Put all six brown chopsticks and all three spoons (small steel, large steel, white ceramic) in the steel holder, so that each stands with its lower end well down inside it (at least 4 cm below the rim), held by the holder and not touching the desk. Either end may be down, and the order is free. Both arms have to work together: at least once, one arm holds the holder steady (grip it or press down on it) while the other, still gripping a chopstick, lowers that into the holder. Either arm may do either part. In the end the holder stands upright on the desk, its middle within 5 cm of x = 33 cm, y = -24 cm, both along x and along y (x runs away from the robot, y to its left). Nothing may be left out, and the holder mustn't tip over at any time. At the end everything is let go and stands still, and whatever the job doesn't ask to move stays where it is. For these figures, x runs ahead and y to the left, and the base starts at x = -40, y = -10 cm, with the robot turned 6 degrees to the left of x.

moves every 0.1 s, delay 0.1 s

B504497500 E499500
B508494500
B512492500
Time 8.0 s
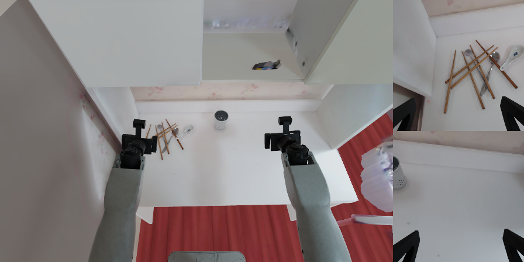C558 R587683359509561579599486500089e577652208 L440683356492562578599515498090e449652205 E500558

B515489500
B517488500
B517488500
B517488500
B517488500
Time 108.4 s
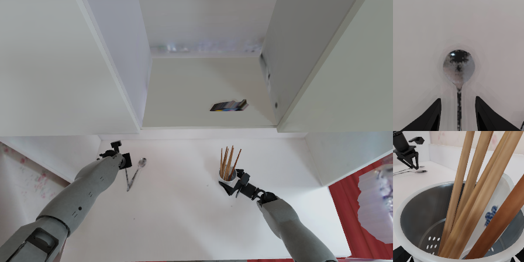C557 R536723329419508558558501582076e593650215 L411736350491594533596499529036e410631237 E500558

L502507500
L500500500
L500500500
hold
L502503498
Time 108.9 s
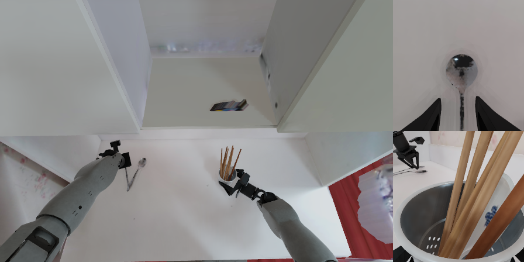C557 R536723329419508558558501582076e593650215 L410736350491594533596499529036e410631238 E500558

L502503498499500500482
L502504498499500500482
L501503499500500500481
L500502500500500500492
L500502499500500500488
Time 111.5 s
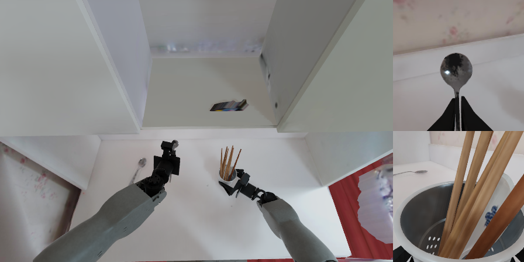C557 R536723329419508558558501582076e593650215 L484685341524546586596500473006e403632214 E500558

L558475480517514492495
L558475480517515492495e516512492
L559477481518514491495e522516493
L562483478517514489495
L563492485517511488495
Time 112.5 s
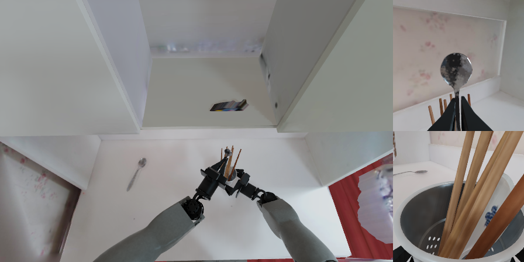C557 R536723329419508558558501582076e593650215 L534670327557485581581500442006e426644214 E500558

L512502502
L503495501
L497498503
L498499502
L498501501
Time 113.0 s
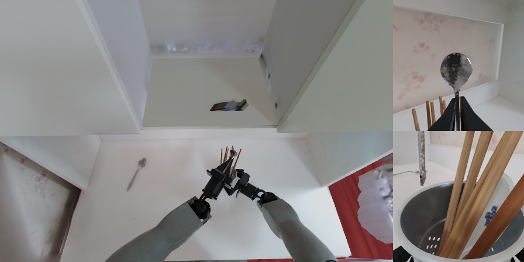C557 R536723329419508558558501582076e593650215 L539672328557482580581498442006e433646215 E500558

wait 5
L500512503501499500506
L501523506
L500537504
L503539500
L504537497
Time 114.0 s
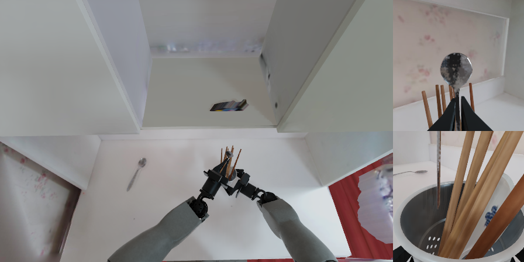C557 R536723329419508558558501582076e593650215 L536681330556480581582500443006e436647216 E500558

L505535496e524507498
L504530497e524507497
L504529498
L504520496500500499521
L504511497500500500521
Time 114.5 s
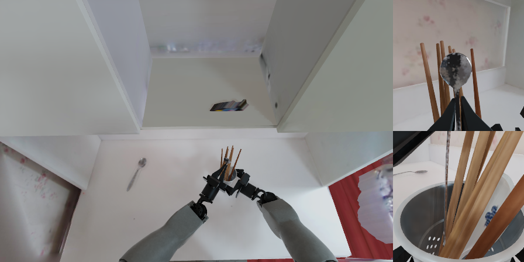C557 R536723329419508558558501582076e593650215 L536696330556480581582500443009e444649216 E500558

L504502499500501500514
L504500499
L496497489e496501485
L487494478e487500474
L470497468494499503500
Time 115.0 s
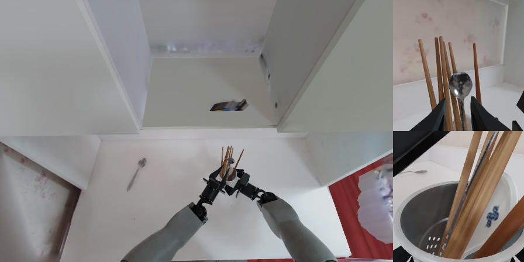C557 R536723329419508558558501582076e593650215 L535694329556478580582500443026e443649214 E500558

L457507461489498507500
L444512476483496511507
L441514494480495514507
L446509505480495514508
L451502509481495513500e465484491
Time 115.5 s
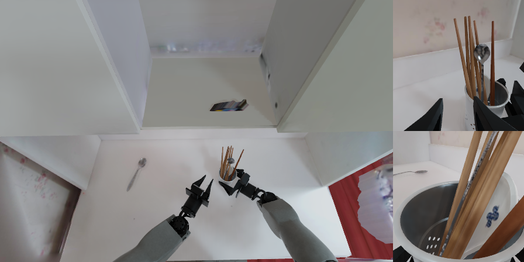C557 R536723329419508558558501582076e593650215 L515698319552508585585499448033e424643201 E500558

L452506506480495512506e470485493
L453511502478495511500
L455513501478496511505
L450513505478496511500
L447511511479495511500
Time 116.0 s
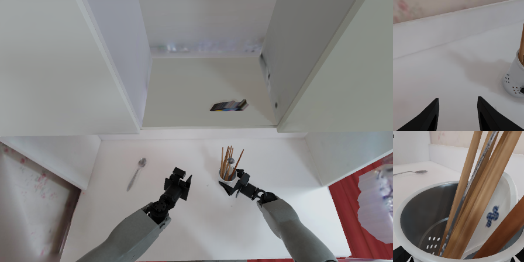C557 R536723329419508558558501582076e593650215 L491702323539549578590498456041e409636200 E500558

L447511513479495511500
L448511514479495510500e492496515
L448512515478495509500e496499519
L449514514478494508500
L447517515478494508500
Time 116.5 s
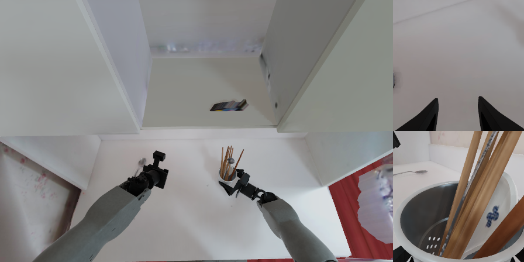C557 R536723329419508558558501582076e593650215 L465707330521580556594500466042e403632208 E500558

L446517516478495508500
L444516518477495507500e493491546
L445516521479494506500e484479556
L443518521480494506500e474462571
L450526517484496506500e480467561
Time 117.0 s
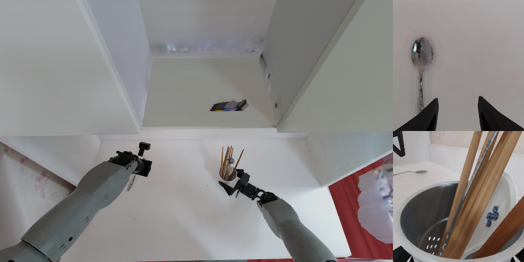C557 R536723329419508558558501582076e593650215 L444715335509596526596498473042e401628225 E500558

L452531516488496505500e487473553
L457524514492496504500e491480540
L466514513496497503500e494486527
L478503512499498502500e496492515
L490498508
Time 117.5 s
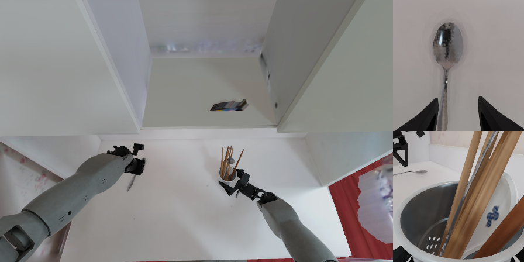C557 R536723329419508558558501582076e593650215 L432725338504599513597500476042e398621239 E500558

hold
L502502498
L502503497
L502503498
L501503498
L500502498
hold
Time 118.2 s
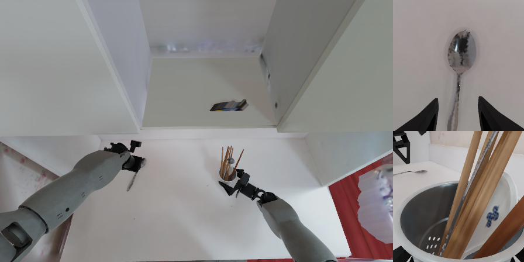C557 R536723329419508558558501582076e593650215 L430724340503599514597500477042e397620241 E500558

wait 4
L500503501500504500500
L501505502500507500500
L499510503500508501500
L495512507501508501500e498490519
L495511508501505501500e499491518
L497507510
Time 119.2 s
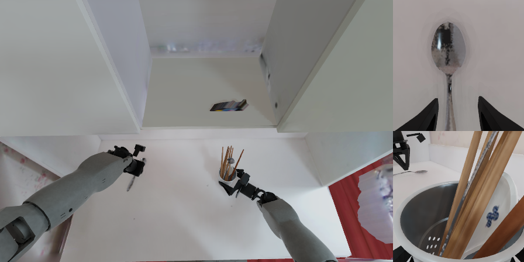C557 R536723329419508558558501582076e593650215 L432730337505599512594499465042e397618244 E500558

L496505511
L498509506
L502509503
L505509501e502498509
L503506502501500500489e500496510
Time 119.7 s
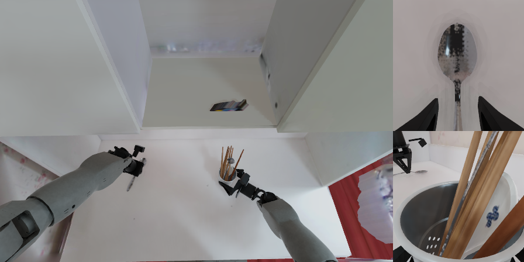C557 R536723329419508558558501582076e593650215 L430734338505599512593500464042e398618247 E500558

L498501506501500500489
L498497509502499500476
L498499505501500500483
L499500502500500500486
L500500502
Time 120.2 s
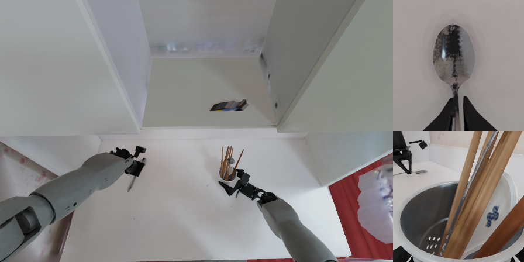C557 R536723329419508558558501582076e593650215 L431735339505599513593500464010e398616250 E500558

L499500502500500500492e497494508
L499500502500500500494e496492509
L499484503502500500495
L499470502503500500495
L508456497506501498495
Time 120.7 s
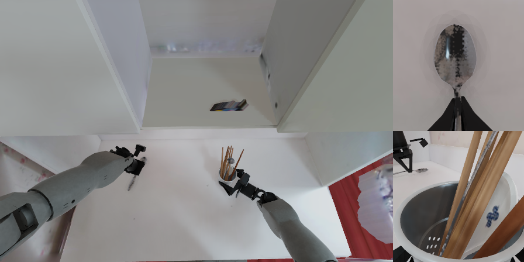C557 R536723329419508558558501582076e593650215 L432732340506599514593500464006e396614250 E500558

L513450495508501497495
L532455492512503494495
L546465489514504493495
L557473486515504492495
L565477482515505491495
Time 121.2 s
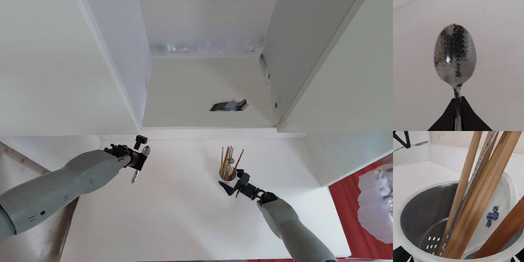C557 R536723329419508558558501582076e593650215 L444708341513593535592501462006e385606242 E500558

L566476482516506490495
L564476483516505490495
L563476483516505490495
L563477482516505490495
L566476481516505488495
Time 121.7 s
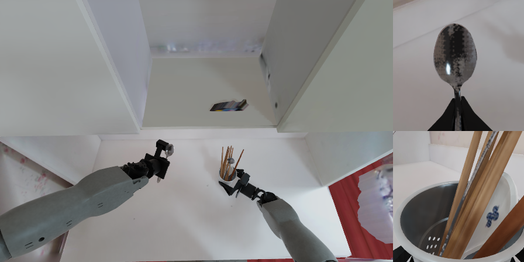C557 R536723329419508558558501582076e593650215 L474694336530575559589500454006e385610236 E500558

L569477478516505487495e516525487
L568479477516505487495e520528486
L568482474515505487495
L570483475516505486495
L570481481517505485495
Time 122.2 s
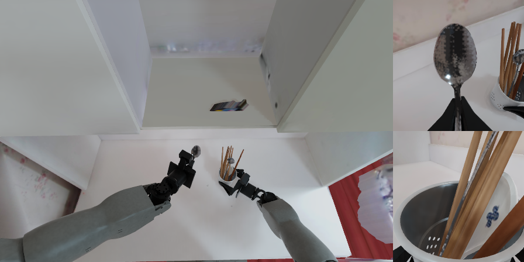C557 R536723329419508558558501582076e593650215 L504681328548545575585499447006e393620231 E500558

L566490491516503485495
L545501497510501490495e534528497
L540507501509501492495e537528497
L532505499507501493495
L533509502507501493495
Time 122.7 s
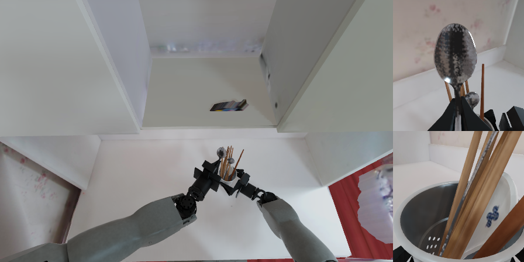C557 R536723329419508558558501582076e593650215 L528676326557515581582498443006e409633229 E500558

L535511506508500492495
L527506503505501494495
L515505499
L506499497
hold
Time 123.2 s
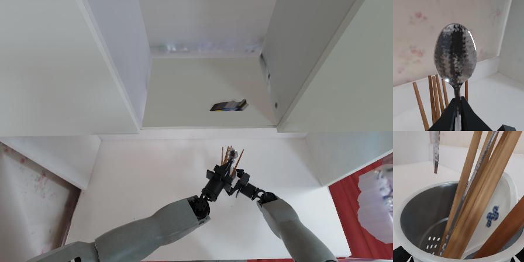C557 R536723329419508558558501582076e593650215 L539679327558504581582496442006e420639230 E500558

hold
hold
hold
hold
L501502498
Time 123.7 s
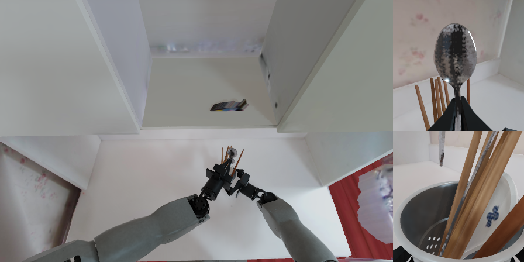C557 R536723329419508558558501582076e593650215 L538678328558504581581496442006e420639231 E500558

hold
hold
hold
R500501500500500500506 L500514498501500500506
L500526496
L500541495
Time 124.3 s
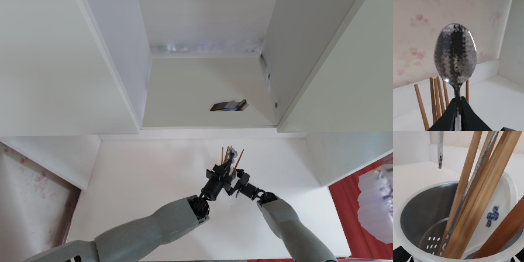C557 R536723329419508558558501582077e593650215 L538680328558503582582496442006e420639231 E500558

L503543494
L506540493
L506536494e522512491
L504532495e521511491
L504531494
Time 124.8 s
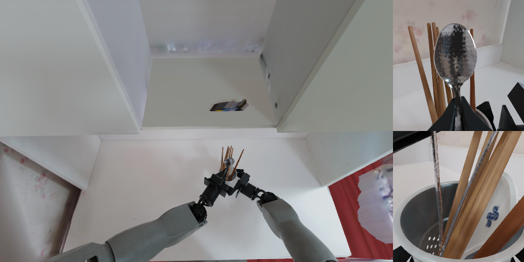C557 R536723329419508558558501582077e593650215 L537698327558503581581496442006e427642229 E500558

L504520495499500499520
L504509498499500499520
L504502498500500499514
L504502499
L497494489
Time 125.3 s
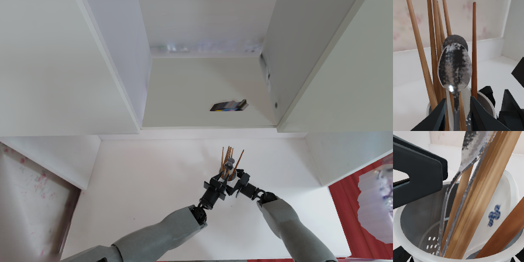C557 R536723329419508558558501581077e593650215 L537705325558503581581496442025e431644227 E500558

L490486480
R500501500500500500514 L480480465499501501500
R500502500500500500513e494502499 L468485457497500503500
R500501500501500500510e494502499 L464495454494500505500e456484465
L466503454492501506500e461483465
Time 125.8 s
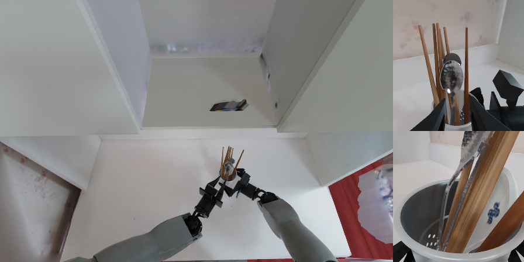C557 R537724329419509558558501581087e593650214 L530696314558504581582495442026e419640221 E500558

R505500494 L473507457492501505500
R515500489 L478505464493501504500
R522501484 L487505480495500503500
R527502484 L494503492
R529498484499500498500
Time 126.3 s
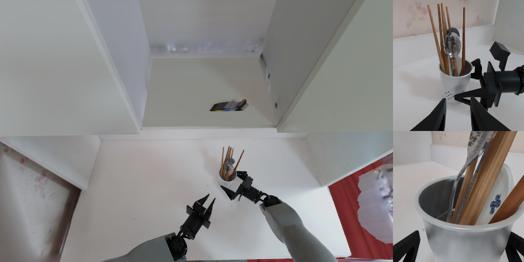C557 R540724325419508558558502582088e595649210 L519698298558517579581495442026e406633210 E500558

R528493483 L501502500
R529487482499500497500 L501502500
R532486480497500495500 L502502499
R530485480497500495500 L502501500
R528486483498500495500e521491472 L501501500
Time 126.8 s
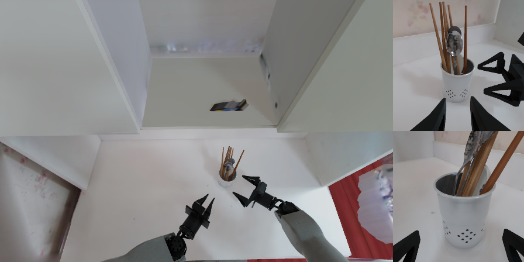C557 R552718316419513556557502582088e606646199 L519698298558518580581495442026e405633210 E500558

R517492491499500497500
R507497497
R498501498
hold
R501500502
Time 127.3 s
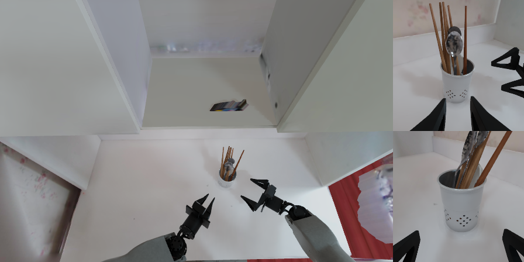C557 R559716312420517557558501581088e611644192 L519698298558517580581495442026e406633210 E500558

hold
hold
R502501501
hold
hold
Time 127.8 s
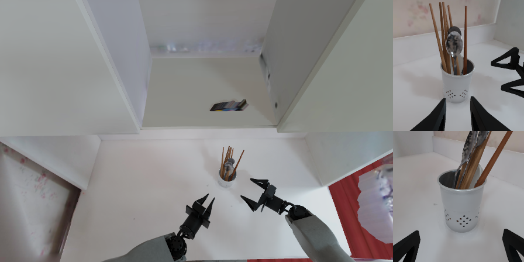C557 R559716312419517557558501582088e611644193 L519698298558517580581495442026e406633210 E500558

hold
hold
hold
hold
hold
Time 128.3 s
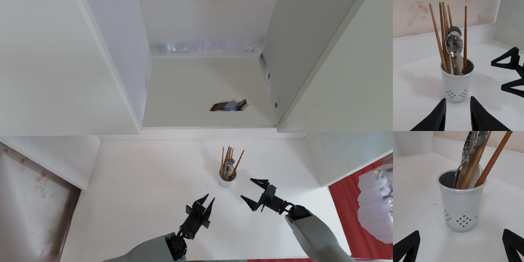C557 R559716312419517557558501582088e611644193 L519698298558517580581495442026e406633210 E500558

hold
hold
hold
hold
hold
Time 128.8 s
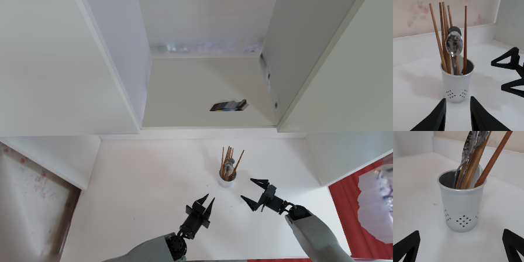C557 R559716312419517557558501582088e611644193 L519698298558517580581495442026e406633210 E500558

done
